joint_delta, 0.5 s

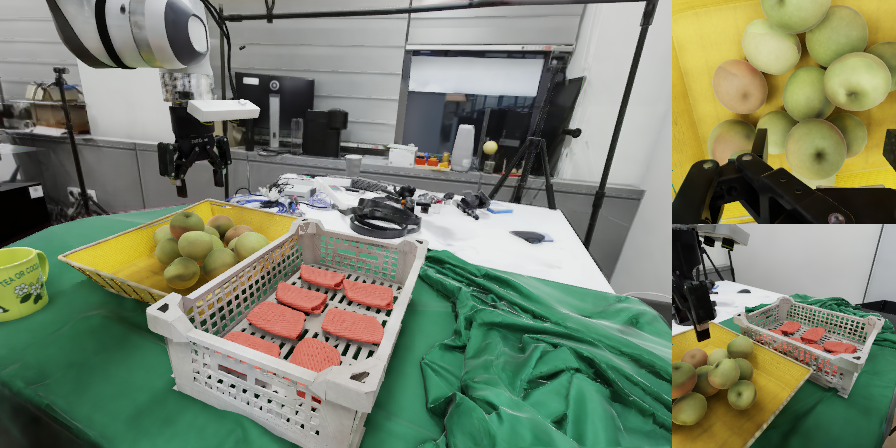R joints 5 22 16 -117 -10 140 -58, 569 208 180, 5 -1 -100, -100 7 -5, 85. Camera 93 -297 357, 86 38 -34, 42 -91 5

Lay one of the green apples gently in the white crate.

R533554504564503470539501
